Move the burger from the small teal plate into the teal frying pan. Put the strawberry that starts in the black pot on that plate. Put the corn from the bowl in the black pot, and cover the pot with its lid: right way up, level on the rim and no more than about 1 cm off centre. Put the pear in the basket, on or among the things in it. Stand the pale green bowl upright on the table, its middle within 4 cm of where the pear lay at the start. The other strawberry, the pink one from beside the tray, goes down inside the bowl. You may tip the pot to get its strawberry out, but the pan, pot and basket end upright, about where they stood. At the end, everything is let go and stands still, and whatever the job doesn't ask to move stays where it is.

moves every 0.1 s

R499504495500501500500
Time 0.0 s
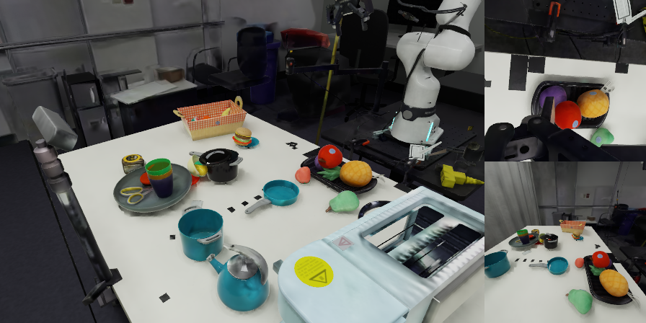C530 R585548532527595488567472431088e681486569

R499509490501503501500
R497519478502506502500
R495527466503509503500
R493539452503512504500
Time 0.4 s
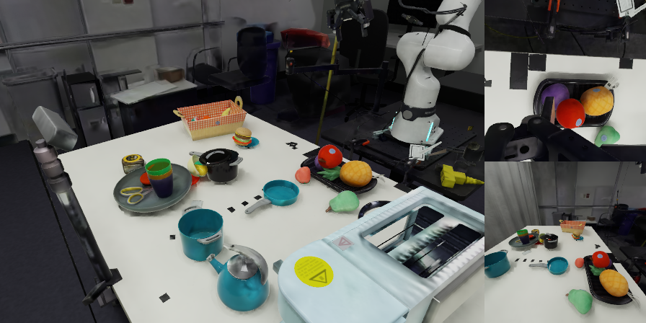C530 R584553527525596489564475428088e681486568

R493547443504515505500
R492552438504517505500
R493555436504518505500
R492555436504518505500
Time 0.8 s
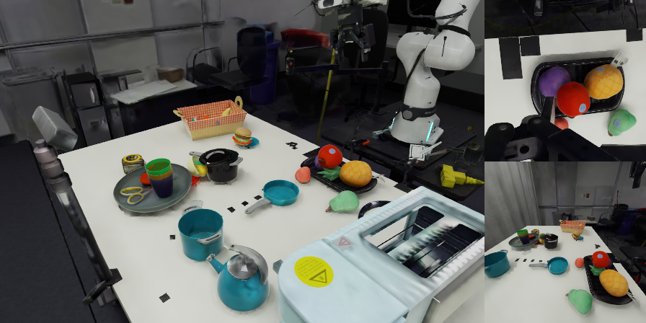C530 R582568509518598490554482418088e678484563

R492555436504518505500
R491555436504519505500
R491555436504519505500
R490555436504519505500
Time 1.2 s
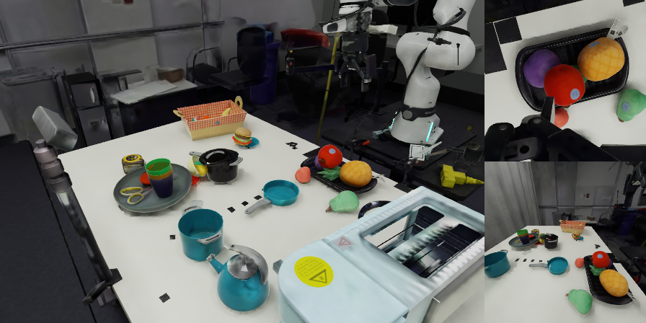C530 R580585490511599493540489409088e670482555

R490556436505519505500
R490556435505519505500
R489556434505519505500
R488557435505520505500
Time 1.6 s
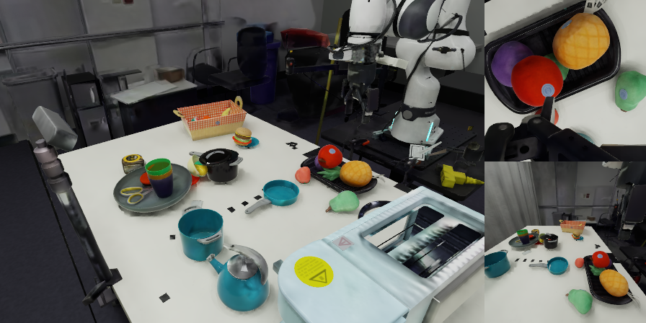C530 R579601472505600496522495403088e658481542

R485558436506520505500
R483560439504514504500
R483563440503509503500
R483559448502505502500
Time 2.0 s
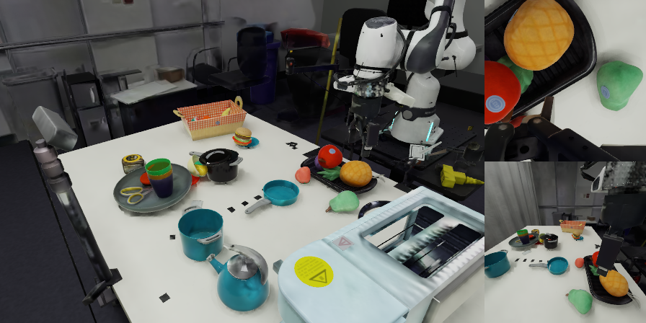C530 R578619456501600500509499400088e644485528

R484554455501503501500
R486542465
R487530473
R489516482
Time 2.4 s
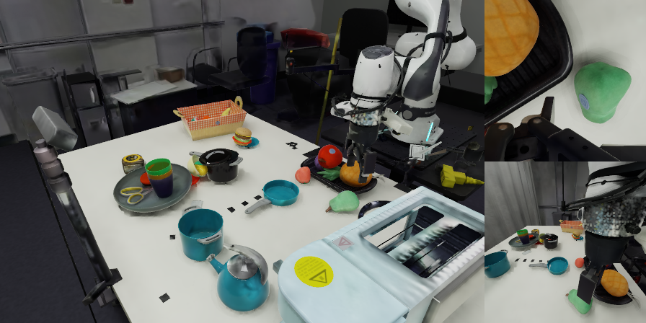C530 R576632447502600500508500400088e633492517

R491506488
R493500492
R494498494
R496498496
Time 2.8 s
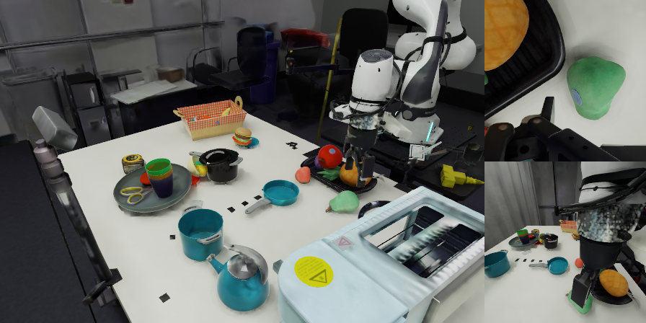C530 R574633445501600500507500400088e632493515

R498500498
hold
hold
hold
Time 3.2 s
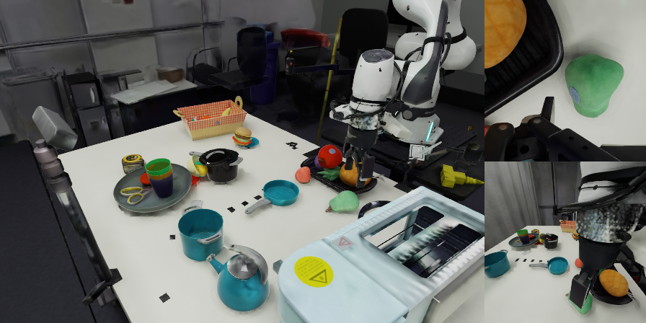C530 R574633444500600500507500400088e632493515

hold
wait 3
R500502500500496500500
R500505500500493500500
R499512499500485500500
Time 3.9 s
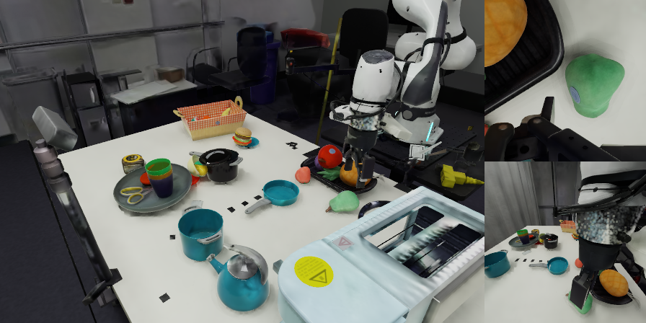C530 R574633444500600500510500401088e631494515

R499517499500478500500
R499520499500476499500
R498520499500477499500
R497519499500483499500
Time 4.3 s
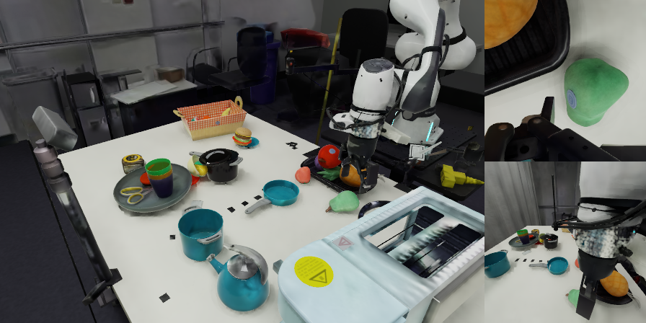C530 R574639444500600501530501405088e629496512

R496518499499488499500
R497526500499492499500
R497534500499495499500
R497537501500496499500
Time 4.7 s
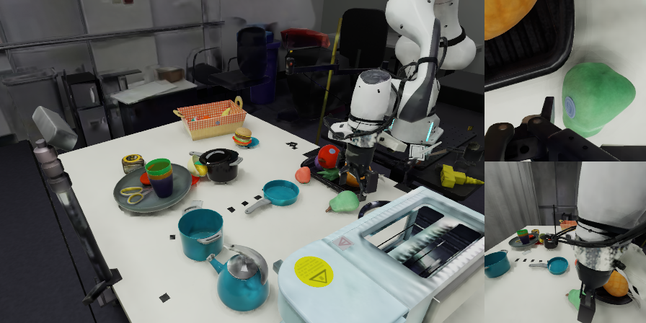C530 R574646444500600501536501407088e625499509

R497536501
R495531501
R494526500
R495516500
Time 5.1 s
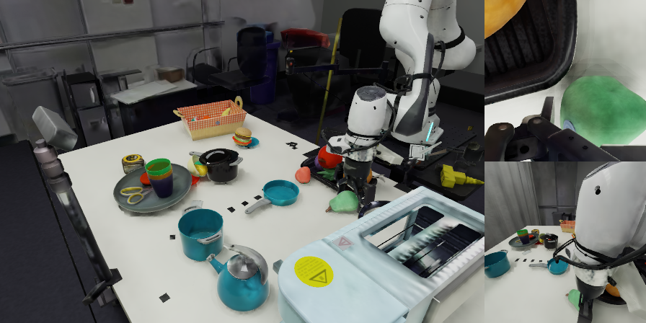C530 R574656444501600501537501407088e621505506

R495509501
R496503501
R496500501
R496499502
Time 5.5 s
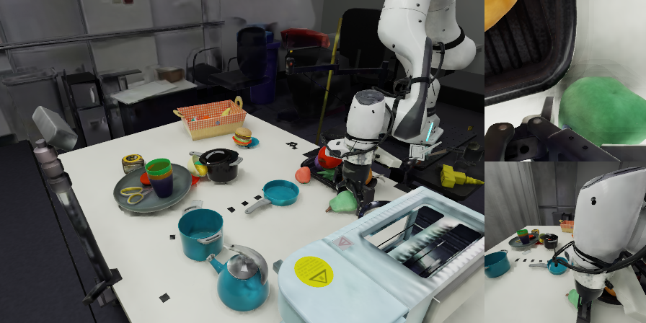C530 R574657443501600501537500407088e620506505

R497499502
R498499502
R499499502
hold
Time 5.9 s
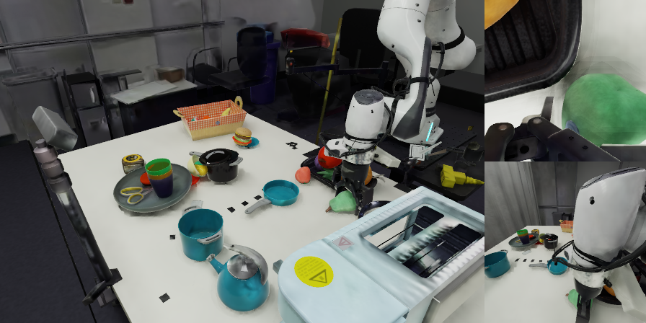C530 R573657444500600501538501408088e620506505

hold
hold
hold
hold
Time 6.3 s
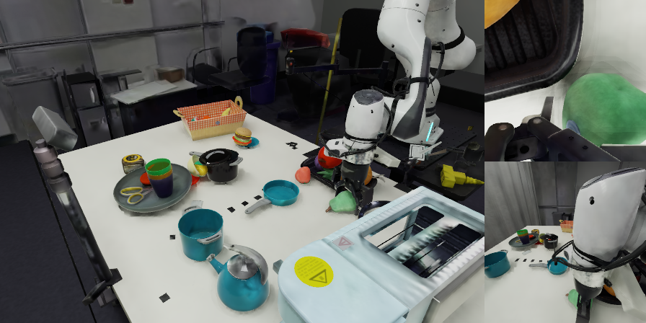C530 R573657444500600501539501408088e620506505

R500499500500501500460
R500499500500501500460
R500499500499501500460
R501499500499501500460
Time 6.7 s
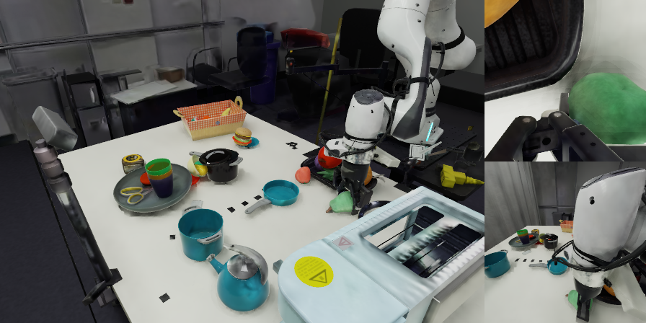C530 R573657444500600501539501408062e620506505

R501499500500501500460
R502500501500501500460
R502500501500501500460
R502500501500501500460
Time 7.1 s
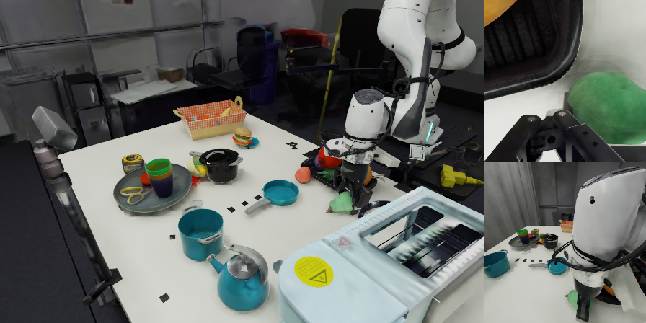C530 R573657444500600501539501408059e620506505

hold
hold
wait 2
R501492501
R500484502
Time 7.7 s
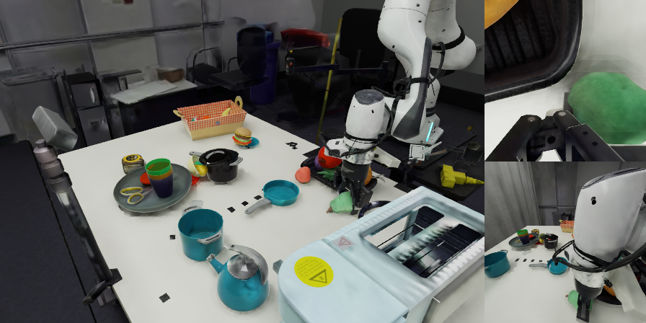C530 R573657444500600501538501407059e621505505

R498466503
R498451506
R494433514
R491421522
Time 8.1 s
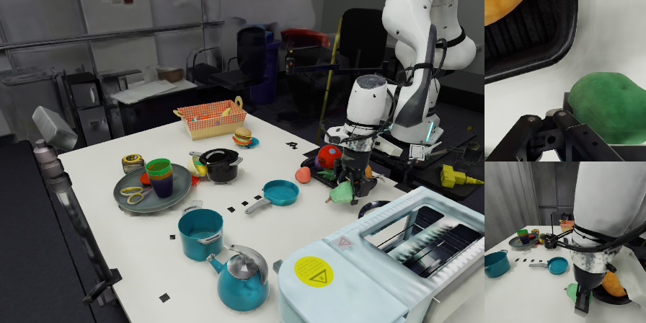C530 R571645443498600500536500407059e625500510

R483422534501498498490
R477428544501497498490
R469444556501498499490
R463458564502499500490
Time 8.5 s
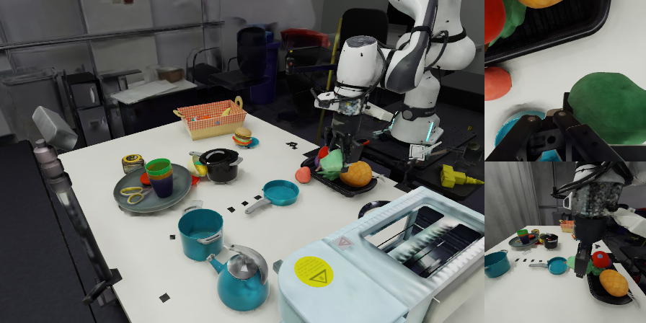C530 R562625454497600499536500407059e632491521

R457474570502500500490
R454485572502500500490
R452492572502499500490
R451495571501499500490
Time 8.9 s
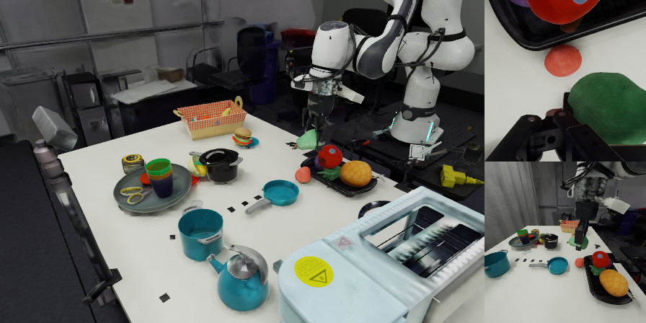C530 R547620476495600501533503406059e633488528

R450495570501499501490
R447494568
R444494565500499502490
R440495564
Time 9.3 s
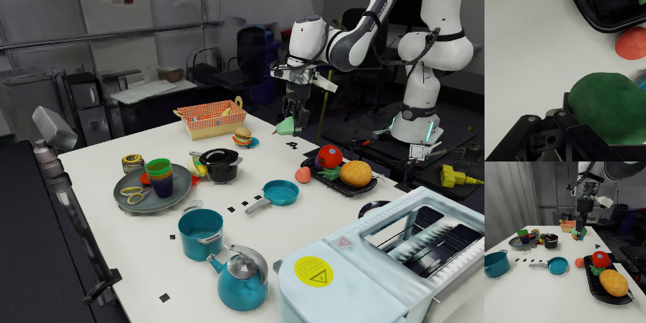C530 R533618498493600502531504405059e630489532

R438498564500499502490
R436501564501498502490
R435502565501498502490
R434503564501499501490
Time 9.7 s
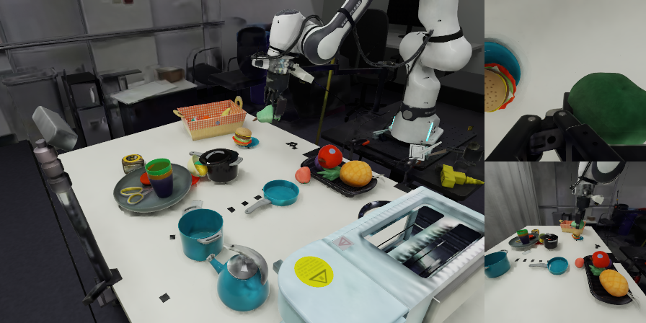C530 R520616516490599502529505405059e625490535

R434503565501499501490
R434504566501499501490
R435504566
R435504567500498500490
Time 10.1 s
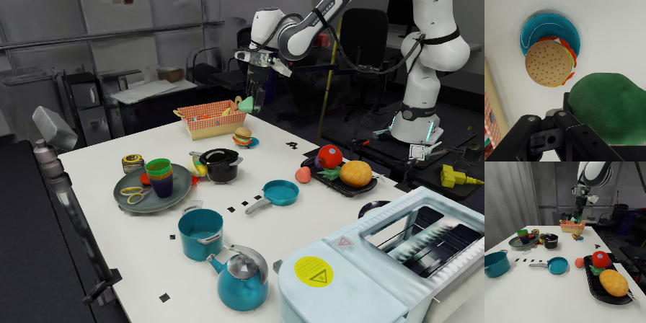C530 R501615539485599504527507404059e615496538

R434504567500498500490
R434504568500499500490
R434505568
R433505568500499499490
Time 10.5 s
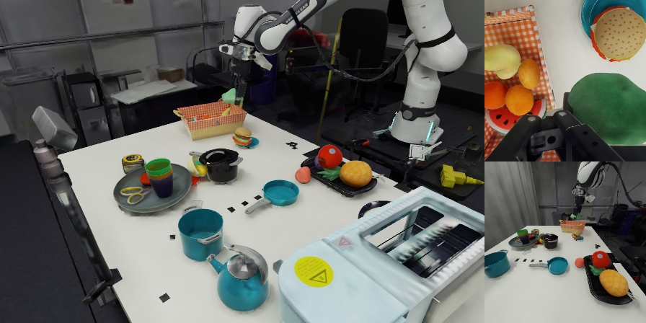C530 R485613560483598505524509403059e605505543

R433506567500498500490
R433507566
R440513559500498500490
R446519551
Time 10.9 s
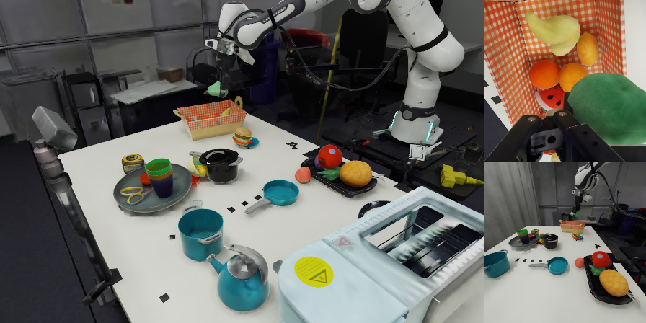C530 R469613579481598506523510403059e594518550

R455533539
R463544530
R472558521498497500490
R478567515498497500490
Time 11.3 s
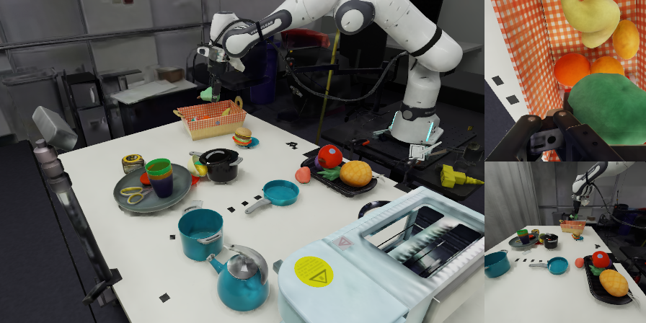C530 R461624588482598507522511403059e587533555

R484562511498497500490
R485553509498497501490
R486542507498498502490
R488534506498498502490
